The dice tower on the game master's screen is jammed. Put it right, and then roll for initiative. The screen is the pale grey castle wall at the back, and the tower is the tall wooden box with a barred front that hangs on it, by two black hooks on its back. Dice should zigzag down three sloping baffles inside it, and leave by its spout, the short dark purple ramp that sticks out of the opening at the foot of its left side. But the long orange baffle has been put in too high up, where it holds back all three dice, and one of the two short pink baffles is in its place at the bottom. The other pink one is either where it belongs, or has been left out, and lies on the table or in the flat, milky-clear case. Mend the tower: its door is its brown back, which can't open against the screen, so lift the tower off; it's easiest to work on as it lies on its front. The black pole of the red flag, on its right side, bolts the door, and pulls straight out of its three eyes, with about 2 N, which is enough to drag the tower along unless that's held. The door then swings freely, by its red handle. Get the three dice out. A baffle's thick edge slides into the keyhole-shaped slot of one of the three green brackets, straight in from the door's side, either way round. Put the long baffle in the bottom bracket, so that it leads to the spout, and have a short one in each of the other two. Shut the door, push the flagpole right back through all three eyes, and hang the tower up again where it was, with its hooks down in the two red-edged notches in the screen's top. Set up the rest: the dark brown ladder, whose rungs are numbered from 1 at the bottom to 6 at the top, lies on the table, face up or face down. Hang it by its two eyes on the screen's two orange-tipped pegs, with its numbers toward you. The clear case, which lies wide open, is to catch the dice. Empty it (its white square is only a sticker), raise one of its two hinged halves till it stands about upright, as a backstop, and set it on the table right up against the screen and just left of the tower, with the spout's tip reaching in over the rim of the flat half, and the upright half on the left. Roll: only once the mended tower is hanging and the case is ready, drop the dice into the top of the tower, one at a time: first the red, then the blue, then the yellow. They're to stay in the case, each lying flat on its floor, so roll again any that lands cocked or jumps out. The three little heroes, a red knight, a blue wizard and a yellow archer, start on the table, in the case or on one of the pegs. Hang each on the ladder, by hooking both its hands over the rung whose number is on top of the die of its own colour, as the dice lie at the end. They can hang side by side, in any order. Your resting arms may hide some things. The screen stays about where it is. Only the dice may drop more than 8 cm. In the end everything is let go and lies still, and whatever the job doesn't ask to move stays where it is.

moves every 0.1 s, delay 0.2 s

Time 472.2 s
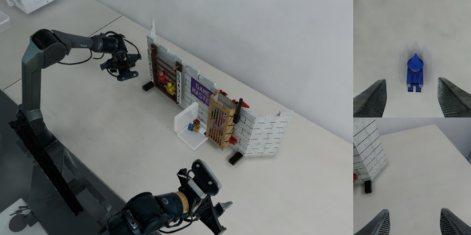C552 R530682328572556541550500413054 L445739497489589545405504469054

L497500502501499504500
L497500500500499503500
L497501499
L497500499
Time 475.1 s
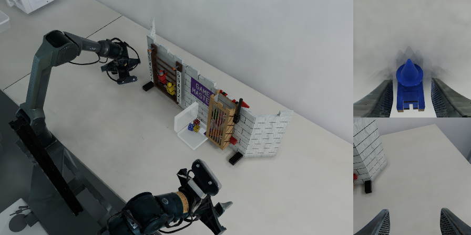C552 R530682328572556541550500413054 L441751505485587547405500469022

L501500500500500500480
L501500500500500499480
L502500500500500499480
L501486499
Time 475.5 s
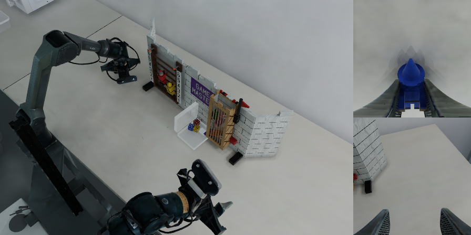C552 R530682328572556541550500413054 L441751505485587547405500469021

L500472498500499498490
L506460487504492485490
L509451478509485473490
L515457464508480462490
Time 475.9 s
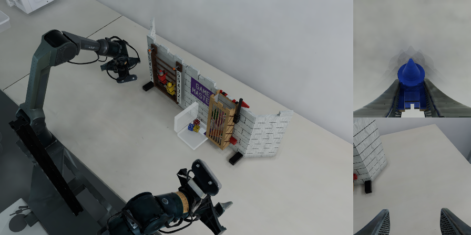C552 R530682328572556541550500413054 L441746504488588546405503468021

L523465454505481456490
L537476445500486456490
L548483439497490458490
L554491433492496463490
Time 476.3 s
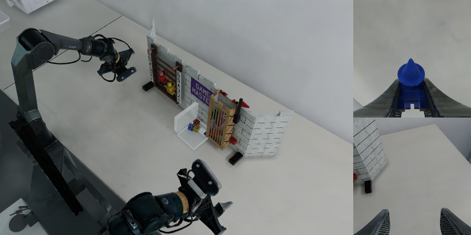C552 R530682328572556541550500413054 L446735491513585552425543450021

L556495429488500468490
L550497426485503472490
L545497424483503475490
L537497421480504478490
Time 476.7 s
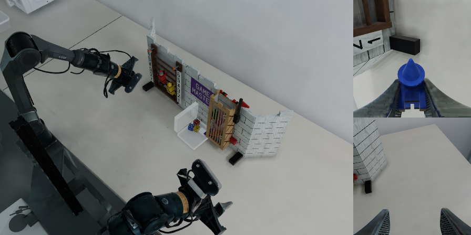C552 R530682328572556541550500413054 L463734469541580543445560442021

L532497418478504480490
L525496415476504482490
L520496413473503483490
L515494413471503486490
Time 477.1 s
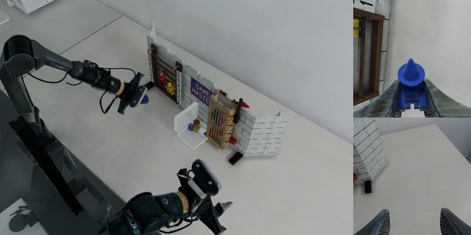C552 R530682328572556541550500413054 L474735443559577524454556431021

L512493413470504488490
L521492414471506490490
L529491416471507491490
L545492424474507492490
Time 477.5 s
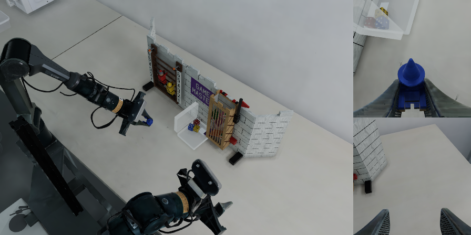C552 R530682328572556541550500413054 L479735416570572499458539418021

L556493431477507493490
L561495435480507493490
L560498435481507494490
L553502436482507495490
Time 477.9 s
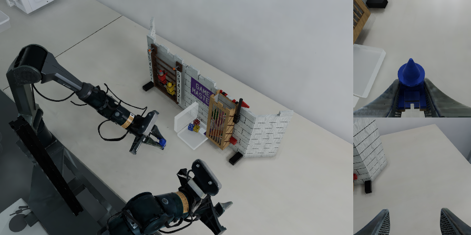C552 R530682328572556541550500413054 L495735394574563477455520413021

L547503436483508496490
L535504443485507497490
L527504449487507498490
L517505464491505498490
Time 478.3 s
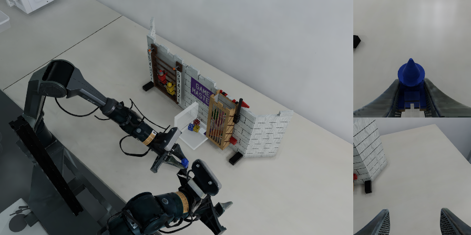C552 R530682328572556541550500413054 L512738375574555461450507414022

L510506475494504498490
L504502485496502498490
L502498491497501498490
L502493493498501498490
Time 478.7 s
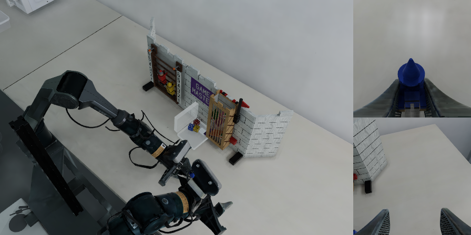C552 R530682328572556541550500413054 L516743367573552455447501415022

L501492493498502498490
L501492493
L501493493
L501494494
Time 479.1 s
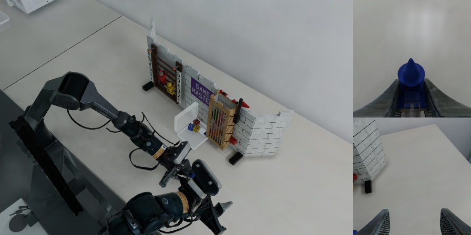C552 R530682328572556541550500413054 L516743367573552455447501415022

L500496496
L500497497
L500498499
hold
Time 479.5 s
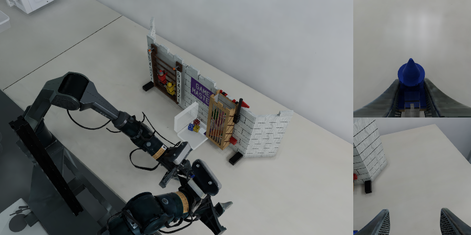C552 R530682328572556541550500413054 L517742366573550454446500416022

hold
hold
L500503501501500501490
L500506501
R503508511504502510500 L500509501
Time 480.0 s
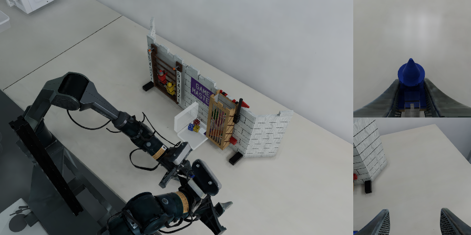C552 R530682328572556541550500413054 L516742365573550453446500416022

R506516522508505520500 L500513501502499502490
R506530536512511532500 L500512501
R503539545513516540500 L500508502
R497548550510522544500 L500506503
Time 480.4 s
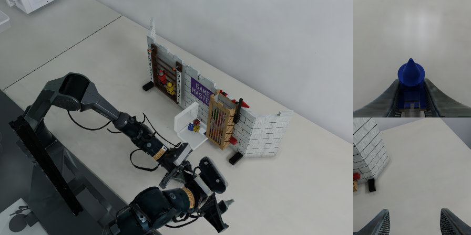C552 R532686334563565542545513412054 L516743365572551453446500416022

R493552550505525545500 L500506503
R485557548500529543500 L500506504501499501535
R478560546495532540500 L500506504501499501535
R472561540490533535500 L489498512501499501528
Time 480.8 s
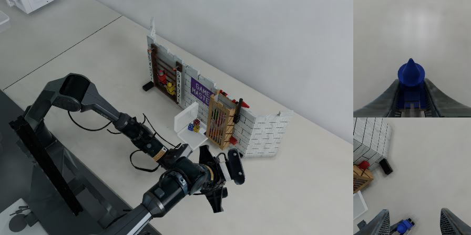C552 R531703350535587534508533406054 L516743365572551453446500416027

R469559534486533530500 L478489520501498501508
R469551524485529523500 L473477531501496500500
R471544517485525517500 L475465541501494498500
R476532509487519511500 L489457556503488495500
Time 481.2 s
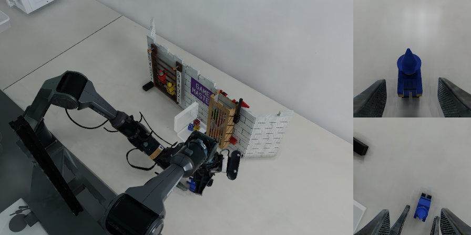C552 R522723363510599513465516408054 L511742369572554455447501415055

R481524505489514508500 L500454567504483494500
R488512500493508504500 L502456576506479494500
R493505498496504502500 L499458581506477496500
R495501497 L492461581506476497500
